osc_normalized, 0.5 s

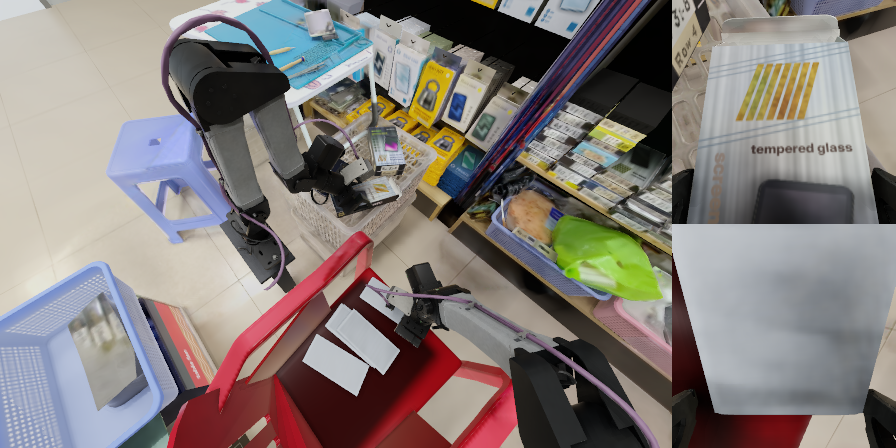R 204 -12 293, -1 -1 -100, 97 23 -1, 88. L 301 322 470, 67 -42 -61, -43 -89 13, 88. Camera -20 62 1044, 30 36 -88, 76 -65 0

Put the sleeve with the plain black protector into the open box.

[0.002, -0.002, -0.002, 0.002, 0.007, -0.007, -0.76, 0.000, 0.001, -0.001, -0.004, 0.002, 0.001, -0.74]
